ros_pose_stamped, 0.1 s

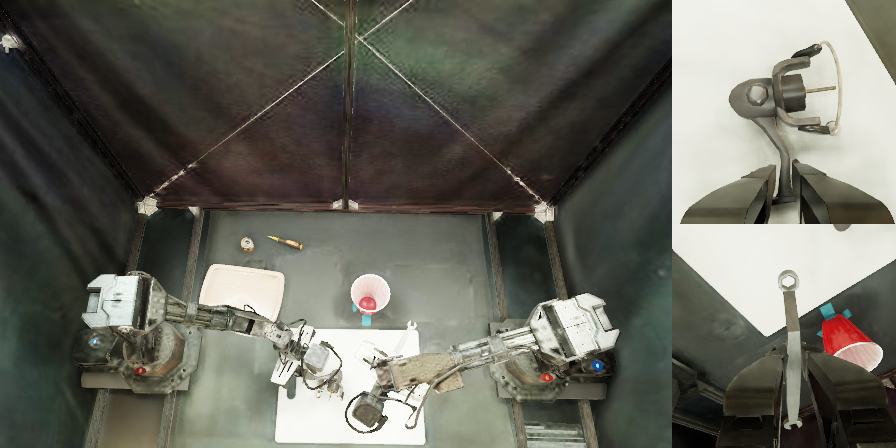R -54 -96 216, 21 -1 -98, 52 85 10, 10. L -50 75 44, -34 -46 -82, -90 40 15, 10. Camera -219 12 1239, 44 1 -90, 2 -100 0
right_pose: {position: {x: -0.0537, y: -0.0955, z: 0.2161}, orientation: {x: 0.274, y: 0.956, z: 0.022, w: 0.103}}
right_gripper: {position: 0.0104}
left_pose: {position: {x: -0.0504, y: 0.0754, z: 0.0439}, orientation: {x: 0.539, y: -0.787, z: 0.098, w: 0.283}}
left_gripper: {position: 0.0102}

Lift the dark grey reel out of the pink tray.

right_pose: {position: {x: -0.0538, y: -0.0955, z: 0.2163}, orientation: {x: 0.273, y: 0.956, z: 0.021, w: 0.103}}
right_gripper: {position: 0.0000}
left_pose: {position: {x: -0.0470, y: 0.0823, z: 0.0302}, orientation: {x: 0.545, y: -0.789, z: 0.095, w: 0.266}}
left_gripper: {position: 0.0000}
